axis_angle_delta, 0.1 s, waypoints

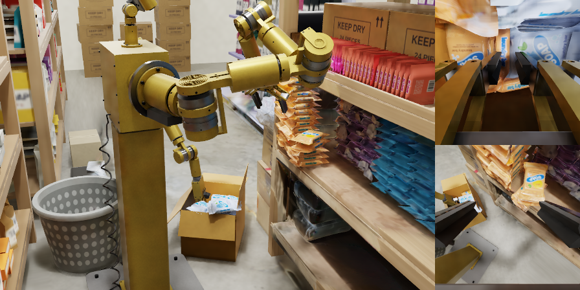R 404 -170 232, 48 30 -82, 54 -84 0, 90. L 350 408 -487, 14 -3 -99, -54 -84 -5, 22. Camera -385 -1592 687, 35 87 -34, 93 -38 0

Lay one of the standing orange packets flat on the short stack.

right position: 0.0 -0.2 0.0; rotation: -0.71 0.07 -0.70 0.5; gripper: 9.1
left position: 0.1 0.1 0.1; rotation: 0.30 -0.89 -0.36 0.8; gripper: 2.4
